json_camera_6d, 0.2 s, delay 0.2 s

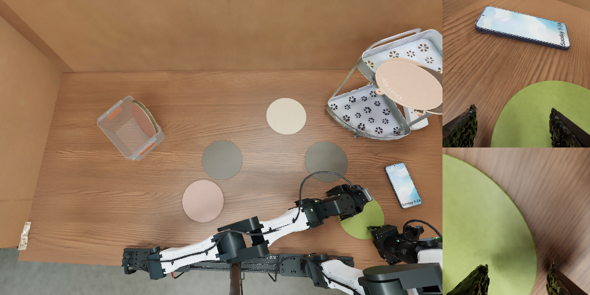R 525 305 842, -3 4 100, 35 94 -3, 42. L 476 174 856, 89 -14 43, 33 84 -43, 53. Camera 945, -6 -27 -96
{"right": {"position": [0.525, 0.305, 0.842], "rotation": [0.936, -0.350, 0.040, 0.351, 0.936, -0.031], "gripper": 0.042}, "left": {"position": [0.476, 0.174, 0.856], "rotation": [0.300, -0.526, -0.795, 0.333, 0.839, -0.430], "gripper": 0.053}}

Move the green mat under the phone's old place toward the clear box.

{"right": {"position": [0.525, 0.305, 0.842], "rotation": [0.936, -0.350, 0.040, 0.351, 0.936, -0.031], "gripper": 0.041}, "left": {"position": [0.469, 0.185, 0.880], "rotation": [0.345, -0.533, -0.772, 0.341, 0.838, -0.426], "gripper": 0.053}}
